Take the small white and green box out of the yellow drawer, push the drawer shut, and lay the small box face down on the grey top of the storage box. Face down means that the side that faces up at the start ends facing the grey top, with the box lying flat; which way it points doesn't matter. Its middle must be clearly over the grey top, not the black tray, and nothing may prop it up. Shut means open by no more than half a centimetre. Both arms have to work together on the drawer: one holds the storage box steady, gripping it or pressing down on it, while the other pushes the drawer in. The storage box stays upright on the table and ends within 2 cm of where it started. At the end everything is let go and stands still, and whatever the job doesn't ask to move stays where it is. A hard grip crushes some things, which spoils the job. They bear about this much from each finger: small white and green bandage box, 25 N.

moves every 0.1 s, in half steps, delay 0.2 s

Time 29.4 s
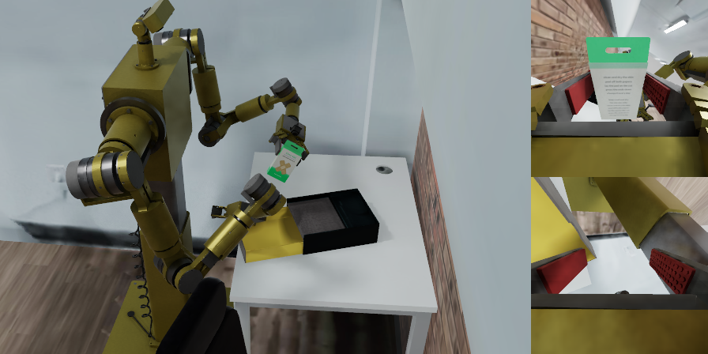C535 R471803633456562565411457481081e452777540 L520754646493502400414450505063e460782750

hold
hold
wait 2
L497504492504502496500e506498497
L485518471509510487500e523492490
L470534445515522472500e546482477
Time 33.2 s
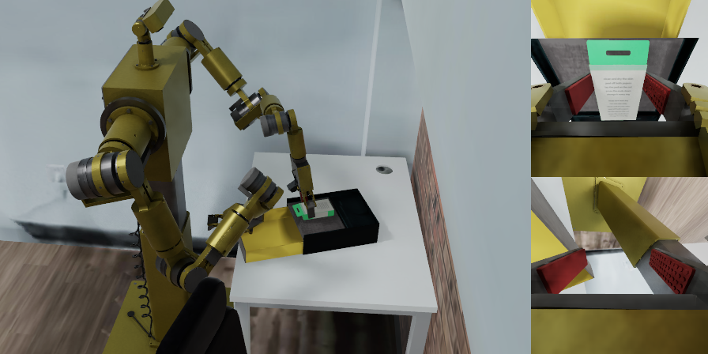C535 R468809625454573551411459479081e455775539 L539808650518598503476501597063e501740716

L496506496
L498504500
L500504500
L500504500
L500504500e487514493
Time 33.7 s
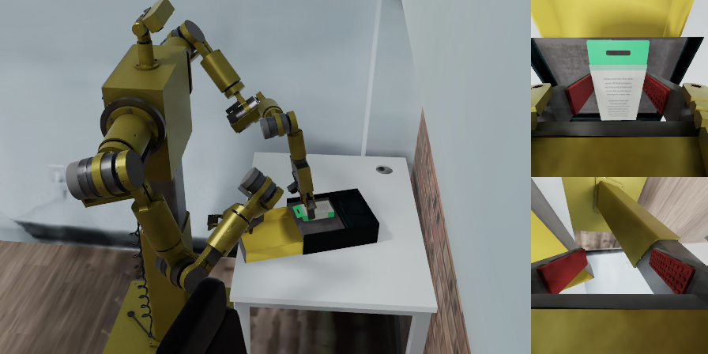C535 R468809625454573551411459479081e455775539 L539810651518598503476501597063e499744715

L500506500e487514491
L496504498
L500502500
L500504500
L500506500
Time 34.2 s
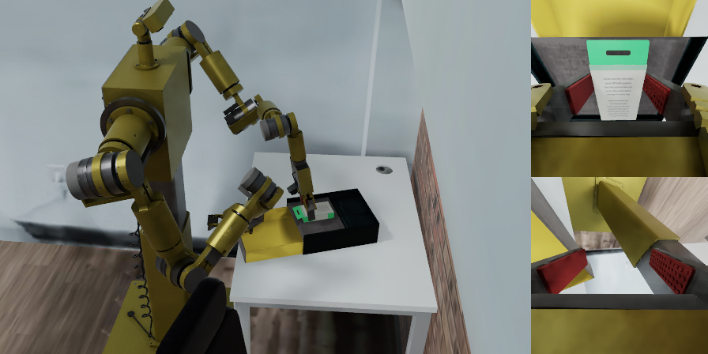C535 R468809625454573551411459479081e455775539 L539811651518598503476501597063e497745714

L500506500
hold
L500500500500498500514
L500500500500498500514
L500500500500500500511
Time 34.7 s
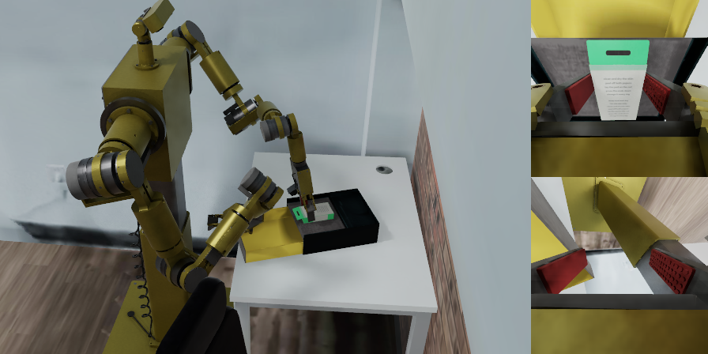C535 R468809625454573551411459479081e455775539 L539812651518598503476501597064e497746714

hold
hold
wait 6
L498488500
L498476500
L500478498
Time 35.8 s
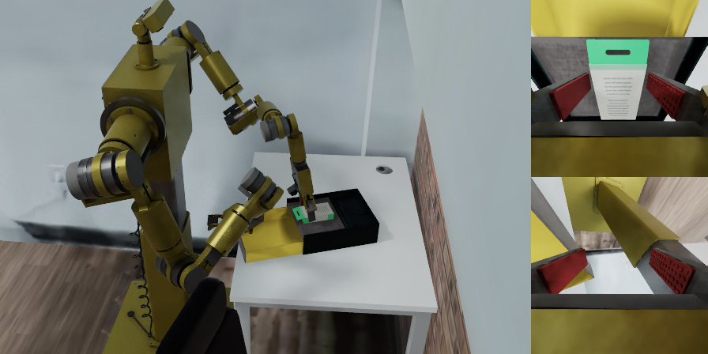C535 R468809625454573551411459479081e455775539 L539812651518598504476501597075e497745714

L498478498
L498474498
L498478498
L498478498500500500495
L498474498500500500495
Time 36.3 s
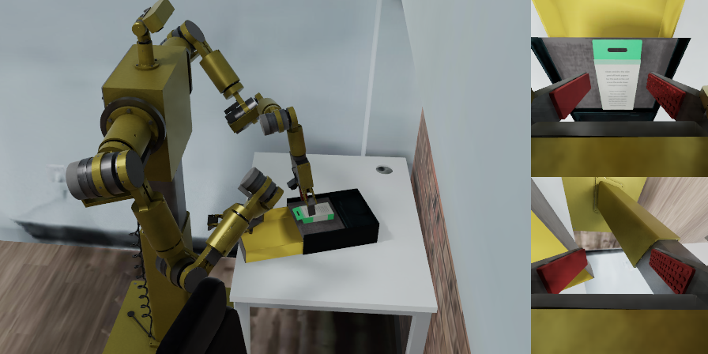C535 R468809625454573551411459479082e455775539 L539805651518598504476501597075e498743713

L500476498500500500495
L500490498500500500494
L500498500500500500494
L498500500500500500494
L498500500500500500494
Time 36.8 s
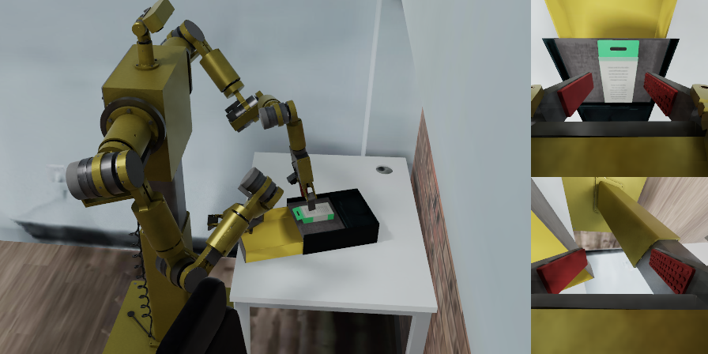C535 R468809625454573551411459479082e455775539 L539801651518598504476501597068e498741712

L500502500500500500494
L500500500500500500494
L500500500500500500494
L500500500500500500494
L500500500500500500494
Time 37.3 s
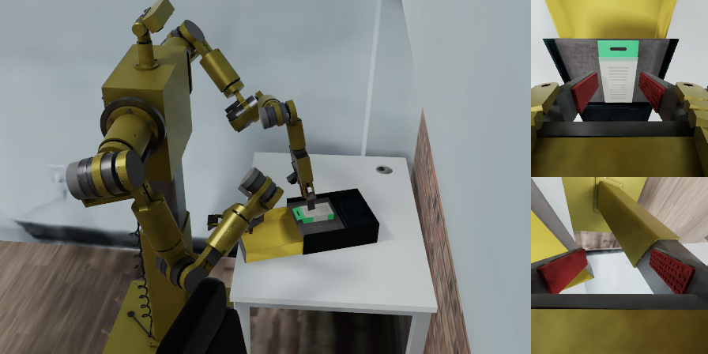C535 R468809625454573551411459479082e455775539 L539800651519598504476501597057e498741712

L500500500500500500494
L500500500500500500494
L500500500500500500494
L500500500500500500494
L500500500500500500494
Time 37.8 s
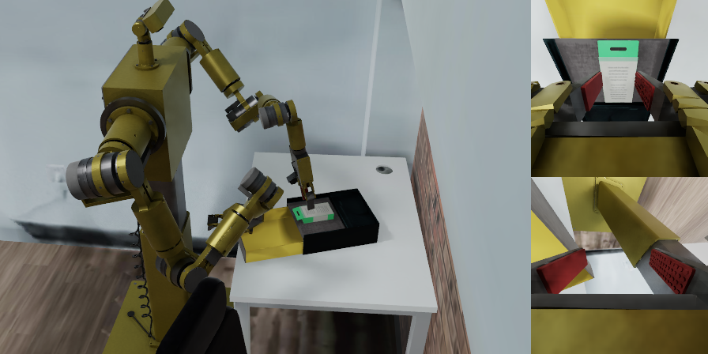C535 R468809625454573551411459479082e455775539 L539800651519598504476501597046e498741712

L500500500500500500494
L500500500500500500494
L500500500500500500494
L500500500500500500494
L500500500500500500494
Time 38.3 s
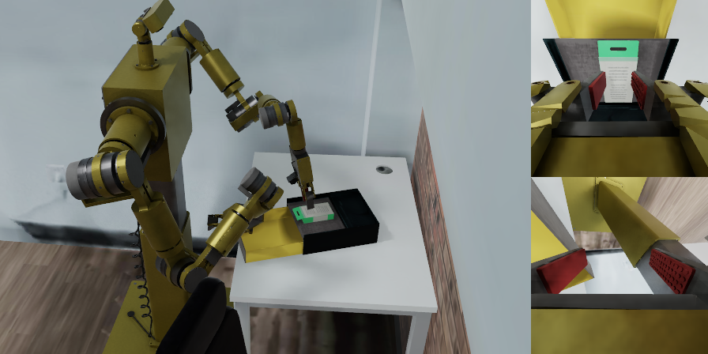C535 R468809625454573551411459479082e455775539 L539800651519598504476501597035e498741712

L500500500500500500494
hold
hold
hold
L501510528499500508500e504512524
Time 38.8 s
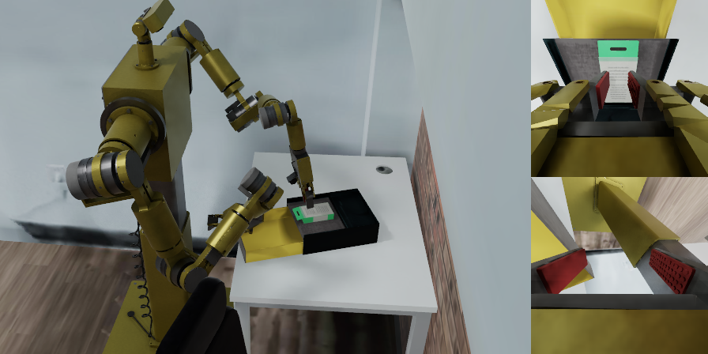C535 R468809625454573551411459479082e455775539 L539800651519598504476501597027e498741712

L501530590496500523500e516532575
L504534634493500529500e518542611
L508520612492498521500e509532592
L505508550497498508500e504512540
L501502508
hold
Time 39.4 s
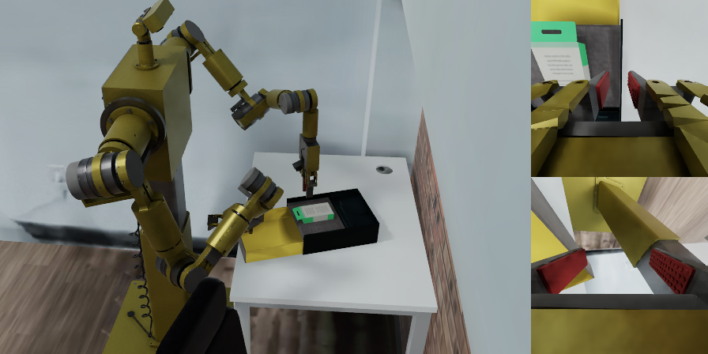C535 R468809625454573551411459479082e455775539 L539806673501600499475501597027e501748730

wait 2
R500500500500500500495 L498506500
R500500500500500500495 L498510498
R500500500500500500495 L500508498
R500500500500500500494 L498508500
R500500500500500500494 L498508500e507494511
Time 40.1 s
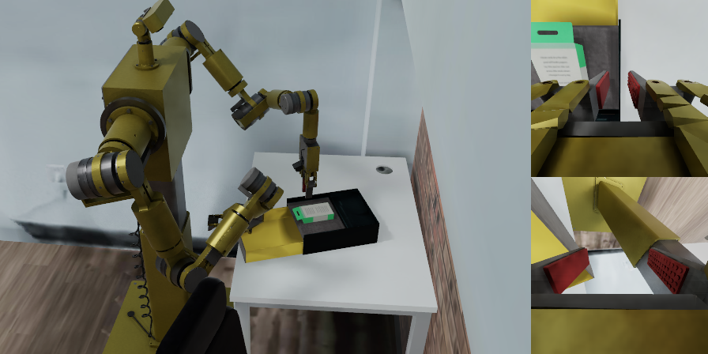C535 R468809625454573551411459479077e455775539 L539807673500600499476501597027e501748731

R500500500500500500494 L500508500e507492511
R500500500500500500494 L502506502
R500500500500500500494 L500504500
R500500500500500500494 L500504500
R500500500500500500494 L500504500
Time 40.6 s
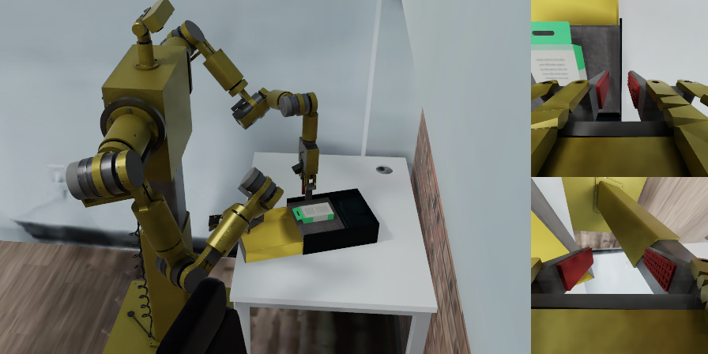C535 R468809625454573551411459479069e455775539 L539809673500600499476501597027e502748732

R500500500500500500494 L500504500
R500500500500500500494 L500504500500500500495
R500500500500500500494 L500504500500500500495
R500500500500500500494 L500506500500500500494
R500500500500500500494 L500506500500500500494
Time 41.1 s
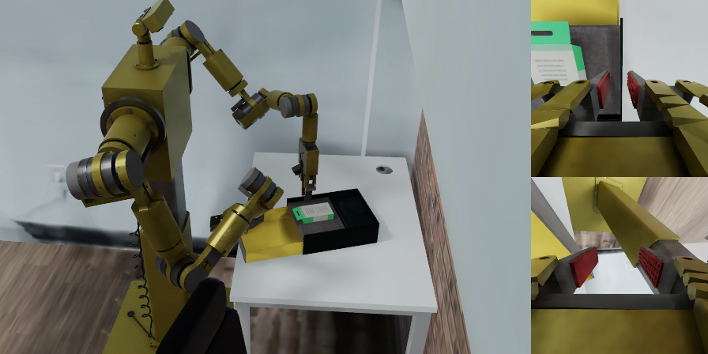C535 R468809625454573551411459479056e455775539 L538810672500600499476501597023e502748732

R500500500500500500494 L500504500500500500495
R500500500500500500494 L500504500500500500494
R500500500500500500494 L500504502
R500500500500500500494e507496491 L502504502
R500500500500500500494e507494491
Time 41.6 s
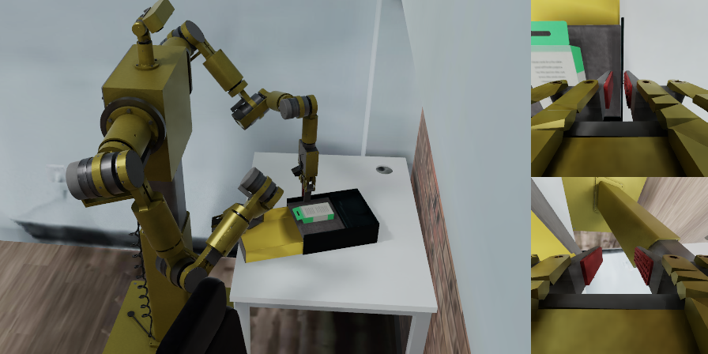C535 R468809625454573551411459479045e455775539 L538811672500600498476502597015e501749732

R502500498500500500494 L500502500500500500495
R500500502500500500494 L500502500500500500495
R500500502500500500494 L500500500500500500495
R500500500500500500494 L500500500500500498495
R500500500500500500494 L502500500500500498495
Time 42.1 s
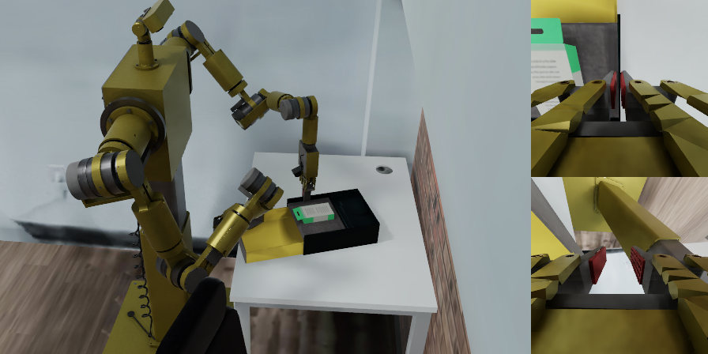C535 R468809625454573551411459480034e455775538 L538812673500600499476501597005e501749732

R500500500500500500494
R500500500500500500494
R500500500500500500494
R500500500500500500494 L500500500500500500507
R500500500500500500494
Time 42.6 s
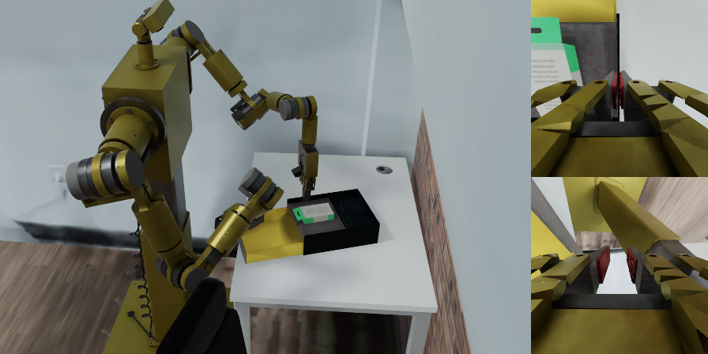C535 R468809625454573551411459480023e455775538 L538812673500600499476501597003e501749733

R500500500500500500494
R500500500500500500494
R500500500500500500494
R500500500500500500495
R500500500500500500495
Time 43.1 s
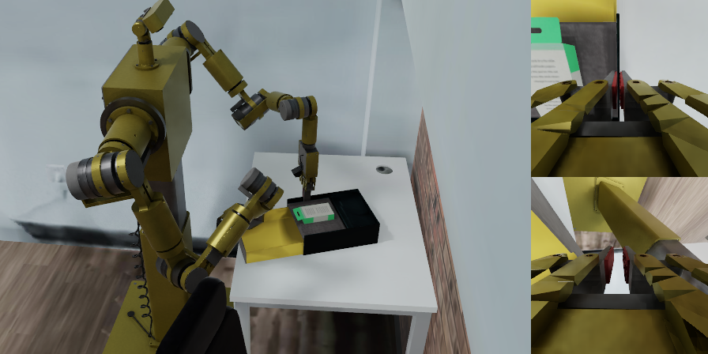C535 R468809625454573551411459480012e455775538 L538812673500600499476501597003e501749733

R500500500500500500495
hold
hold
hold
hold
